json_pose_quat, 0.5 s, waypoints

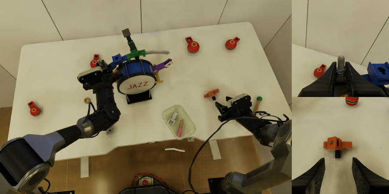R 331 -357 52, 78 31 -54, 39 -92 3, 46. L 436 115 227, 98 12 -16, 16 -95 28, 14. Camera -7 -15 868, 43 -3 -90, -7 -100 -1
{"right": {"position": [0.331, -0.357, 0.052], "rotation": [0.081, -0.860, -0.182, -0.470], "gripper": 0.046}, "left": {"position": [0.436, 0.115, 0.227], "rotation": [0.053, 0.745, 0.156, 0.647], "gripper": 0.014}}

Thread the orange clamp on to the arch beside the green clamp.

{"right": {"position": [0.337, -0.353, 0.025], "rotation": [0.094, -0.852, -0.171, -0.486]}, "left": {"position": [0.436, 0.115, 0.228], "rotation": [0.053, 0.746, 0.155, 0.645], "gripper": 0.000}}
